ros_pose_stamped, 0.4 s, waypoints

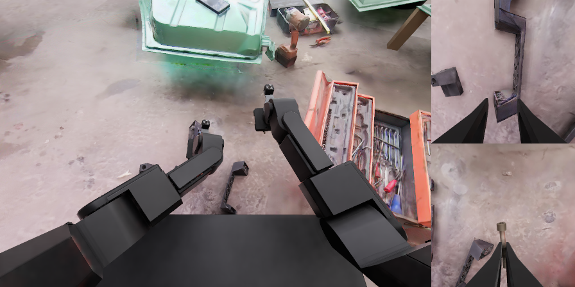R 605 -140 208, 36 2 -93, 6 -100 0, 5. L 528 95 120, 22 30 -93, 0 -95 -31, 35. Base. Camera 219 27 758, 49 0 -87, 0 -100 0
right_pose: {position: {x: 0.6049, y: -0.1404, z: 0.2079}, orientation: {x: -0.983, y: -0.030, z: -0.182, w: 0.007}}
right_gripper: {position: 0.0048}
left_pose: {position: {x: 0.5280, y: 0.0951, z: 0.1204}, orientation: {x: -0.982, y: 0.018, z: -0.110, w: 0.155}}
left_gripper: {position: 0.0354}
base: {forward: 0.0000, left: 0.0000, turn_left: 0.000}

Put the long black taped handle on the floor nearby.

right_pose: {position: {x: 0.6049, y: -0.1403, z: 0.2079}, orientation: {x: -0.983, y: -0.030, z: -0.182, w: 0.007}}
right_gripper: {position: 0.0000}
left_pose: {position: {x: 0.5223, y: 0.0774, z: 0.1048}, orientation: {x: -0.982, y: 0.025, z: -0.099, w: 0.157}}
left_gripper: {position: 0.0363}
base: {forward: 0.0000, left: 0.0001, turn_left: 0.000}
